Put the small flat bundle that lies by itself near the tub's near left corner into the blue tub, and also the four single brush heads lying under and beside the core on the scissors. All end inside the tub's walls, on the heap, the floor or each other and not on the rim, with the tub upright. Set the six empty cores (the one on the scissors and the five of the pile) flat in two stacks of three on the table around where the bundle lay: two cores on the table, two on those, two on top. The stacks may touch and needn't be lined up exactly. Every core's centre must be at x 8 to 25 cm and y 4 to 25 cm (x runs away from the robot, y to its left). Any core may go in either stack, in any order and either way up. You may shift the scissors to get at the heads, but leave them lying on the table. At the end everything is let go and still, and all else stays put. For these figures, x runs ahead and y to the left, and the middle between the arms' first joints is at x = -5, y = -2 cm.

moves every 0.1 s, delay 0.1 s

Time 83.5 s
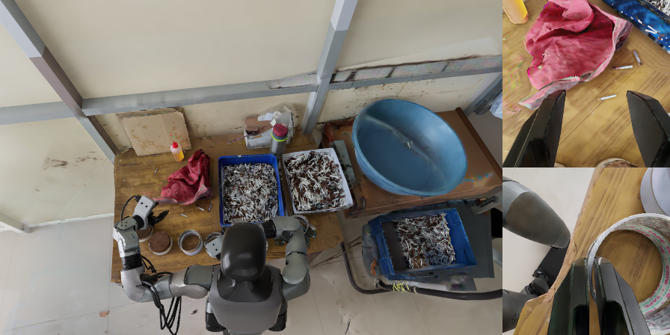C560 R483783315457586473447500585004e545742329 L432758350547557567582499443047e429742280

R500500500500500500523
R500500500500500500517
hold
hold
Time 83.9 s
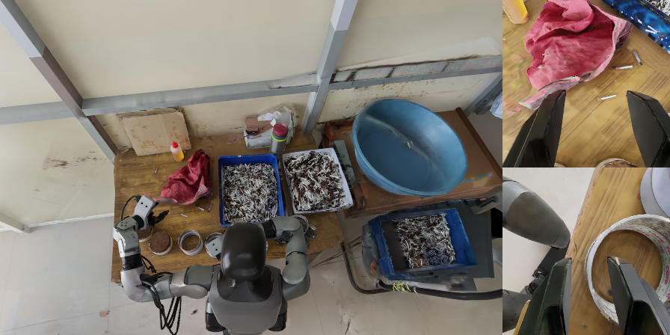C560 R483783315457586473447500585025e545742329 L432758350547557567582499443047e429742280

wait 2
R499487500498505502500
R499475500497510504500
R507467505495514507500
R516469510495515508500
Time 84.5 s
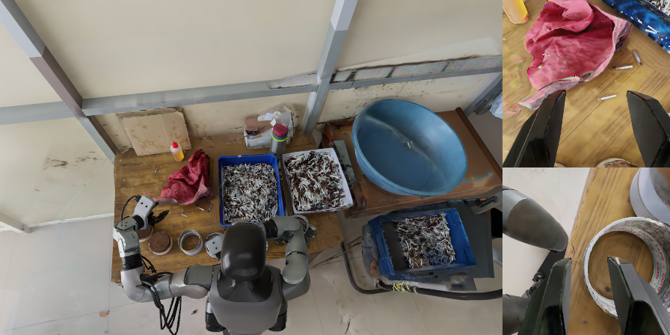C560 R483778315453584475452500588026e546742329 L432758350547557567582499443047e429742280

R525477517496516509500
R528483519496515509500
R530489521497515509500
R529491521498514510500
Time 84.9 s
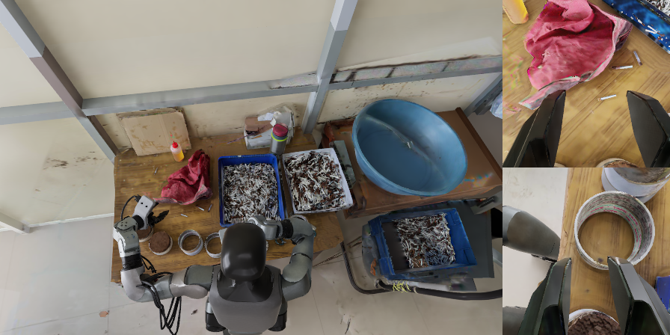C560 R492772322441579482471501596026e557744326 L432758350547557567582499443047e429742280

R529492520499513510500e545499476
R530493521499513510500e542497473
R529493520499512510500
R528493520500512510500
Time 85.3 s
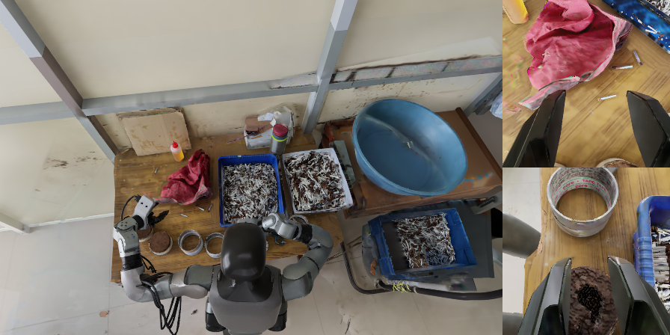C560 R503771329431572491488501599026e572745318 L432758350547557567582499443047e429742280

R530493522501513509500
R531493522502514508500
R533494521502513506500
R535494519502513504500
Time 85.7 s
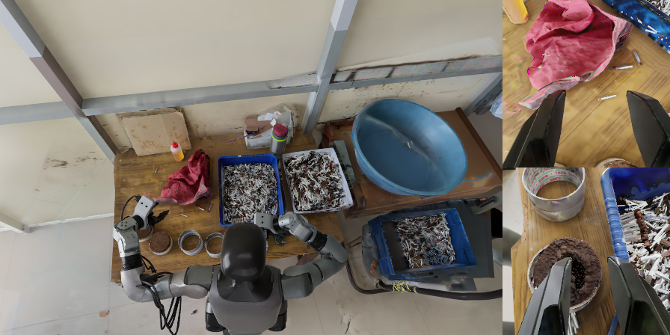C560 R514770336424565502504502600026e582745307 L432758350547557567582499443047e429742280

R538496516502512501500
R539497513502512499500
R539498508502510495500
R540498504502509492500
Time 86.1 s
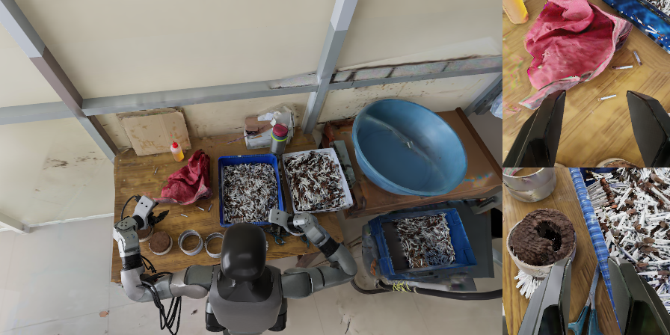C560 R527770340426565514518500598026e587741298 L432758350547557567582499443047e429742280

R540501500501507489500
R539503498500507488500
R535506497500506488500
R532507498500506489500
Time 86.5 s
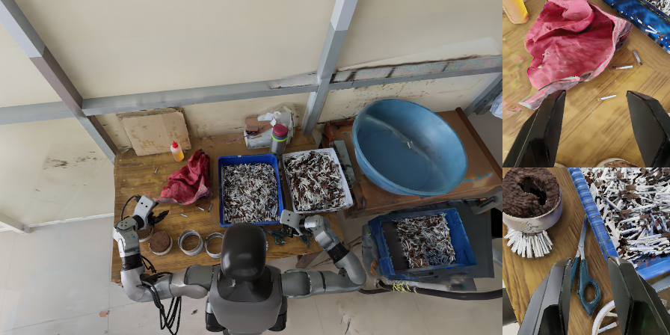C560 R540772340436574520527498596026e590736291 L432758350547557567582499443047e429742280

R526507499500504490500
R517503500500502494500
R514505500500502495500e500500496
R512507500499503495500e500502496
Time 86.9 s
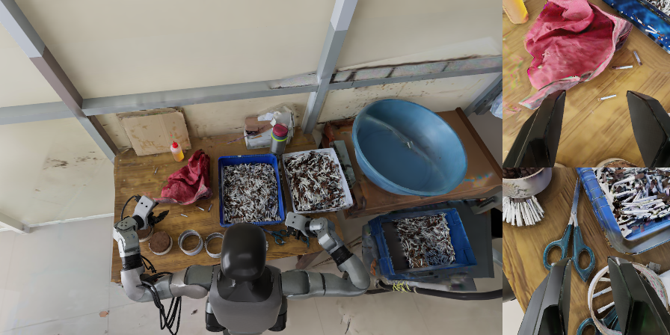C560 R547774339444580522530495595026e591733288 L432758350547557567582499443047e429742280

R513509500499503494500
R512508499499503495500
R509508497498502496500
R508507497499502497500
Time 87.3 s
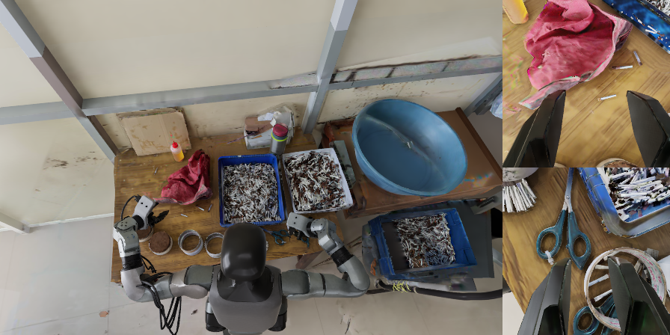C560 R550776339449583523532494595026e591733287 L432758350547557567582499443047e429742280

R508506498499502497500
R509506498499502497500
R508504499499501497500
R507504499499501497500
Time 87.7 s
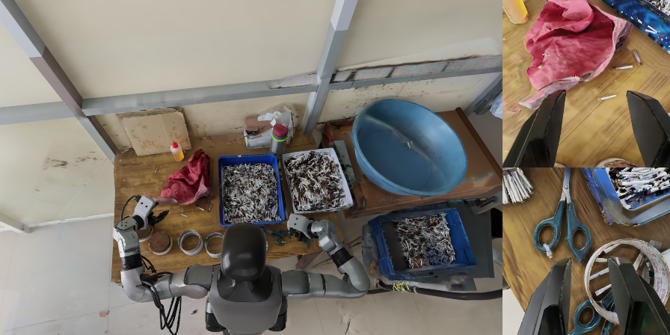C560 R552778339451584523533493594026e591733286 L432758350547557567582499443047e429742280

R506503499
R504503498
R504502499
R504502498
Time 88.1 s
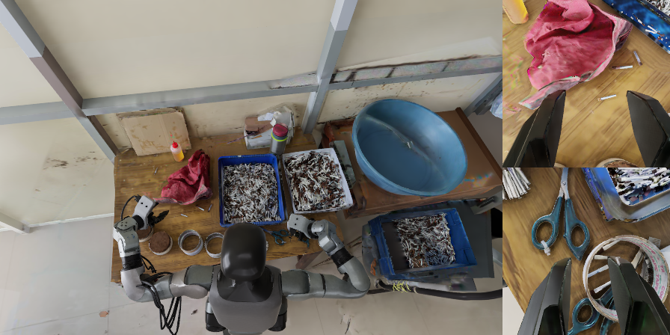C560 R552778339452584524533492594026e591733286 L432758350547557567582499443047e429742280

R504502498
R503502499
hold
hold
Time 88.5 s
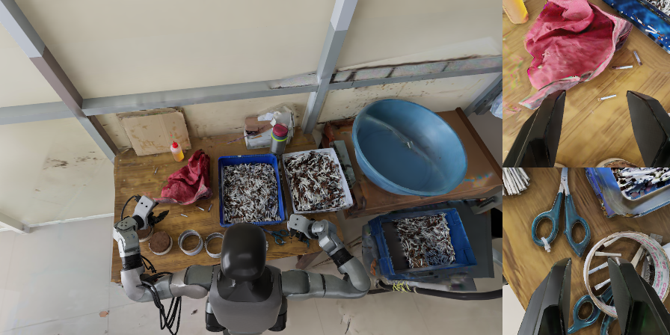C560 R553779338453585523533493594026e591733286 L432758350547557567582499443047e429742280

hold
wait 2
R501508500499500499500
R502516500498500498500
R502522500
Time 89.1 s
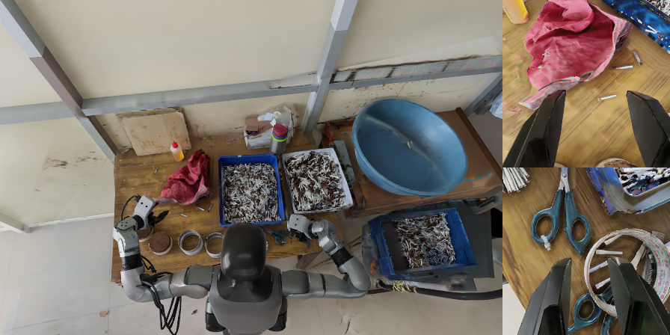C560 R554780338454586522533493594026e591733286 L432758350547557567582499443047e429742280

R501524499
R500519499
R499513500
R499506501500500500475
